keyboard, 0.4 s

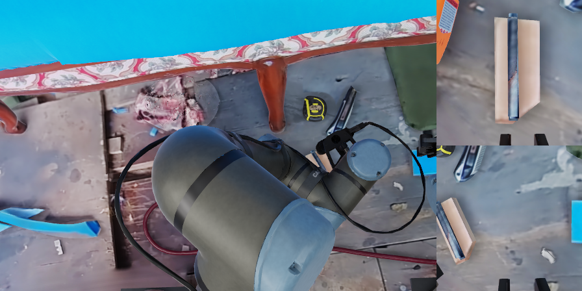R 286 1003 353, -35 93 15, 93 36 -3, 20. L 108 1107 330, -8 98 19, 90 -1 44, 19. Camera 1228, -16 92 37, 98 18 0

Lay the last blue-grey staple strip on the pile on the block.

esc
